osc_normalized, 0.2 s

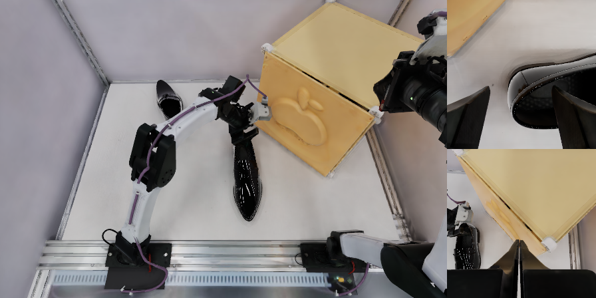R 255 -285 479, 93 7 -37, 8 -100 1, 0. L 390 -46 94, 1 -65 -76, -100 -4 2, 74. Camera -114 16 859, 51 3 -86, 1 -100 -3

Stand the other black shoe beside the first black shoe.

[0.000, 0.000, 0.000, 0.000, 0.000, 0.000, 1.00, 0.012, -0.009, 0.157, 0.005, 0.003, -0.001, -0.74]
